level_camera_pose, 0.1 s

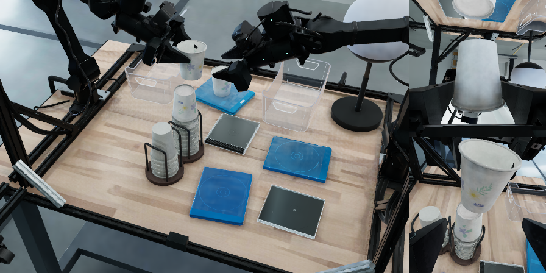R 40 617 960, -83 47 31, 30 -8 95, 73. L -37 602 989, 88 35 -33, 32 10 94, 64. Camera 917, 0 66 75, 100 0 0
R510654490417547531530492595073 L491650497588535467532510594064

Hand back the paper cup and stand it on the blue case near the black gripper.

R506655491417547531535500594073 L491650497588535468534500594062
